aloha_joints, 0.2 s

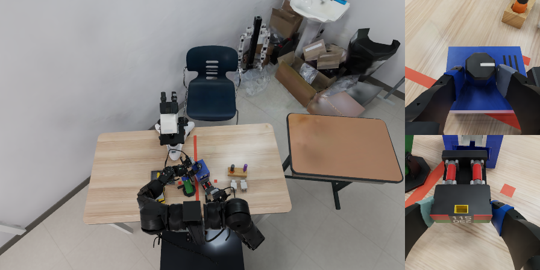R joints -17 22 -33 76 12 -6 26, 220 -75 42, 81 41 -43, 46 -89 2, 54. L joints -40 -20 66 47 -28 -31 -13, 358 -11 93, 36 -81 -47, -91 -41 0, 33. Camera -182 -38 1380, 51 0 -86, -4 -100 -2
[-0.695, -0.349, 1.161, 0.824, -0.486, -0.546, -0.219, 0.33, -0.295, 0.384, -0.571, 1.334, 0.217, -0.111, 0.457, 0.54]

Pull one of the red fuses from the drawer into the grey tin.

[-0.695, -0.349, 1.161, 0.824, -0.486, -0.546, -0.219, 0.52, -0.338, 0.508, -0.568, 1.557, 0.186, -0.111, 0.354, 0.13]
